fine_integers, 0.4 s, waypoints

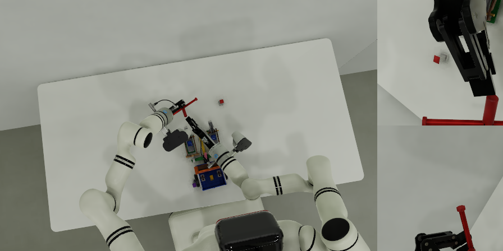R 428 29 172, 87 38 -32, -18 -36 -91, 23. L 503 52 160, 37 -46 -80, -18 81 -55, 16. Camera 222 81 1385, 16 -3 -99, -25 -97 -1
42813,2937,17213,-18198,8721,-9394,2288,50252,5216,15977,-4101,26840,-7757,1563

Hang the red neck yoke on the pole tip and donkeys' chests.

45248,4082,16399,-18154,8779,-9289,2366,50260,5195,15980,-4113,26831,-7769,0
